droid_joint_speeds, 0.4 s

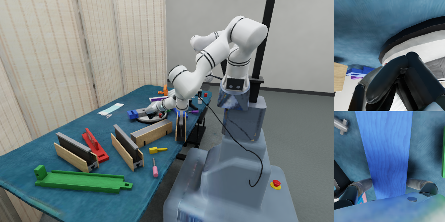R joints 107 -110 -37 -104 11 77 -34, 367 -185 27, -1 -36 -93, 85 49 -19, 60, tips -4 84 134, -14 134 153, -15 87 76, -34 79 72, -51 80 66. L joints -42 -104 -23 -84 41 41 40, 399 30 35, -14 -69 -71, 98 -20 0, 18, tips 1 94 119, 21 115 148, 21 87 84, 37 78 73, 54 80 67. Camera 1 906 486, 34 -85 -40, -93 -37 -1

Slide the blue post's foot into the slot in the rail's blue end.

[0.18, 0.27, 0.01, -0.37, -0.04, 0.05, 0.04, 0.87, 0.000, 0.000, 0.000, 0.000, 0.000, 0.000, 0.000, 0.000, 0.000, 0.000, 0.000, 0.000, 0.000, 0.000, 0.000, 0.00, 0.00, 0.00, 0.00, 0.00, 0.00, 0.00, 1.00, 0.000, 0.000, 0.000, 0.000, 0.000, 0.000, 0.000, 0.000, 0.000, 0.000, 0.000, 0.000, 0.000, 0.000, 0.000]
